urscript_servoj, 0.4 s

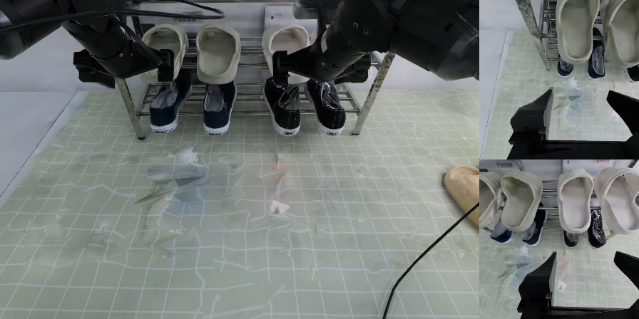R joints 32 101 -102 -23 58 36, 440 -104 272, 66 3 -75, 5 -100 1, 100. L joints -16 96 -98 11 61 -22, 439 206 270, 58 1 -82, 2 -100 0, 100. Camera 9 26 518, 68 0 -73, 0 -100 0
servoj([0.5574, 1.7674, -1.7778, -0.4049, 1.0039, 0.6292]) # right
rq_move(2) # right
servoj([-0.2749, 1.6677, -1.7172, 0.1940, 1.0700, -0.3900]) # left
rq_move(1) # left

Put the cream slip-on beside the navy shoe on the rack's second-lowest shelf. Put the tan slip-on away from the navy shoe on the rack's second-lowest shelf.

halt
